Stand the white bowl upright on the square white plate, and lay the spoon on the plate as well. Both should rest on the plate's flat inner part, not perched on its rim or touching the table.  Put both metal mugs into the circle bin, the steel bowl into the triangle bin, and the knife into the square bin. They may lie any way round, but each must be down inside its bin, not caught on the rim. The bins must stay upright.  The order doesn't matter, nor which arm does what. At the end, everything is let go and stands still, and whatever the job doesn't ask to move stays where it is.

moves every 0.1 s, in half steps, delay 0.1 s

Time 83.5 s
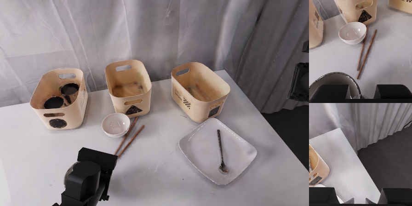C546 R606612363520567571596501472021 L458655318505556583597517483008

L506468511509500496492
L505468513509500496492
L505468513509500496492
L505472513509500498492
L502482509
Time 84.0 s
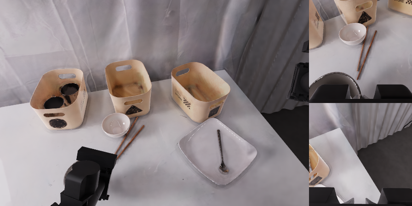C546 R606612363520567571596501472021 L459653318506555583597516483008

L502494502
hold
hold
L510472529503500495492
L519444555506500489492
L529434577509502487492
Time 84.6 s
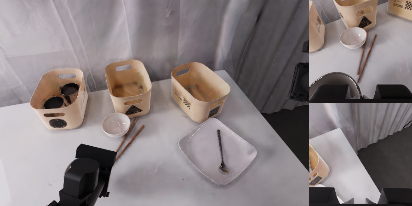C546 R606612363520567571596501472021 L460649321507553585597515483008

L531446580507502487492
L528470571500502490492
L521492547497502493492
L518488551497500493492
L517482557499498494492
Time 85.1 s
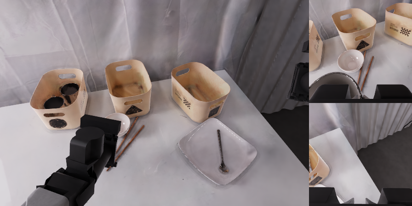C546 R606612363520567571596501472021 L465637336510547588598509483008

L520474571500498492492
L515484554497498493492
L517476565498498491492
L520468582498496489492
L523458605499496485492
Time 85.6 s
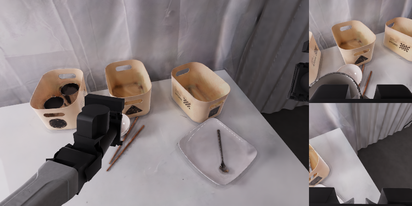C546 R606612363520567571596501472021 L469628349511543590599505486008

L526452613501496484492
L525464599501498486492
L524482584498500487492
L524498572497500487492
L517516548493500493492
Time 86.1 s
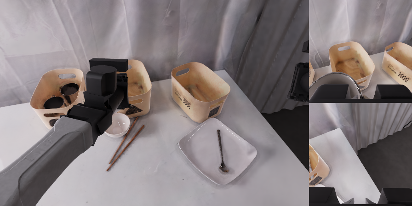C546 R606612363520567571596501472021 L475613371513534593599496488008

L518516553496502491492
L522514562498502489492
L527504579501502486492
L520512559500502490492
L519518559500502490492
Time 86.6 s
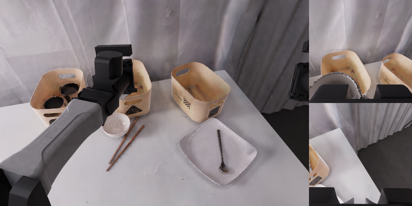C546 R606612363520567571596501472021 L479610384515530594599489488008

L521524566500502488492
L524520582503502484492
L523534586504502482492
L519546588504500482492
L515550585504500482492
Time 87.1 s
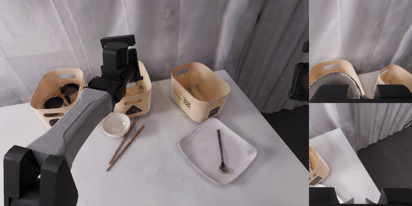C546 R606612363520567571596501472021 L484609397518524595597482487008

L507558583504500480492
L500564580504498480492
L495566576504498480492
L490574569502496480492
L487582563500496480492
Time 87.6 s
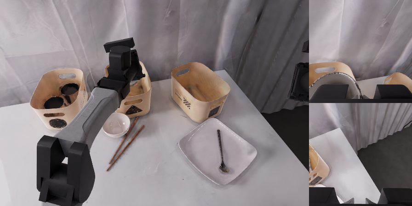C546 R606612363520567571596501472021 L484619412518521596595472489008

L488578551500496482492
L485580544497494483492
L485578536497494485492
L488564528497496487492
L489558522496496489492
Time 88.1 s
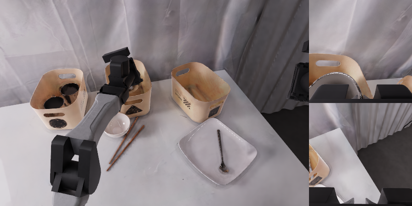C546 R606612363520567571596501472021 L481632420515522596593463494008

L488552520496496489492
L489550516496496491492
L489554514495496493492
L492548511495496495492
L492548509495496495492
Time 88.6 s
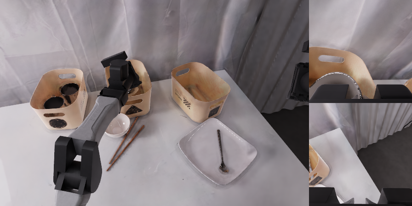C546 R606612363520567571596501472021 L480637422514523596591459497008

L492546509495496495492
L493548507495498495492
L490552508493496496492
L488558508493496496492
L489556506493496496492
